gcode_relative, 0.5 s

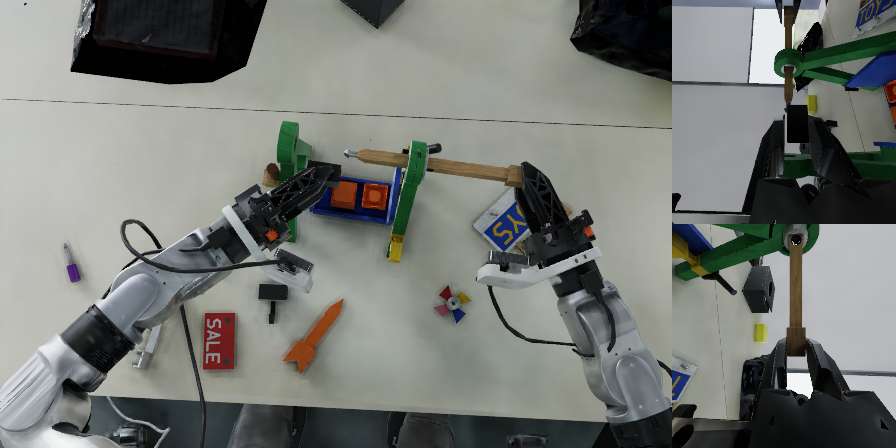R 373 -161 192, 89 45 0, 0 0 100, 18. L 350 50 185, 66 -75 -1, -2 -1 -100, 20. Camera 145 19 834, 24 2 -97, 10 -100 0

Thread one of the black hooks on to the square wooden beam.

T1 G91 G1 X0.0 Y0.0 Z0.0 A0.0 B0.0 C0.0 S0.0
T2 G91 G1 X14.8 Y0.2 Z-0.4 A-0.4 B0.2 C-0.4 S0.0
